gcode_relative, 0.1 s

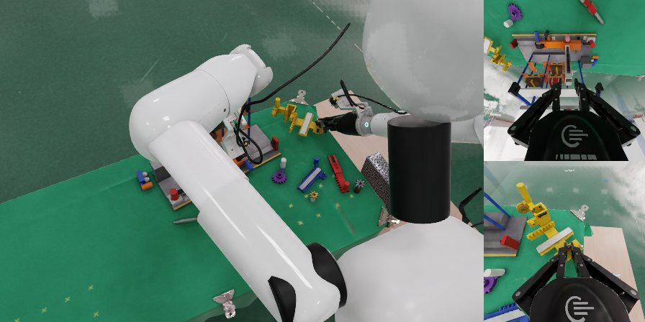R 620 -295 66, 73 12 -67, 15 -99 -2, 10. L 563 135 299, 45 6 -89, -13 99 0, 32. Camera -133 351 1196, 52 -24 -82, -42 -91 0

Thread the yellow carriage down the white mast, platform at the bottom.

T1 G91 G1 X-14.1 Y5.1 Z1.3 A0.8 B1.2 C2.1 S0.0
T2 G91 G1 X0.0 Y0.0 Z0.0 A0.0 B0.0 C0.0 S32.9
